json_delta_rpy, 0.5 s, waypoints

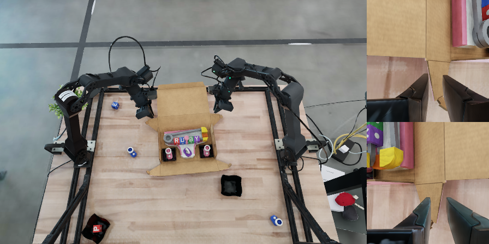R 220 -148 71, -44 36 -82, 89 8 -44, 15. L 194 158 71, -37 -41 -83, -89 -8 44, 15. Camera -305 10 1041, 43 0 -90, -1 -100 0

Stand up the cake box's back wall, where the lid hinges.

{"right": {"position": {"x": -8.8, "y": 10.4, "z": -23.9}, "rotation": {"roll": -0.1, "pitch": -0.1, "yaw": 0.0}, "grip": 0.00}, "left": {"position": {"x": -7.3, "y": -11.1, "z": -23.5}, "rotation": {"roll": -0.5, "pitch": 0.1, "yaw": 0.1}, "grip": 0.00}}
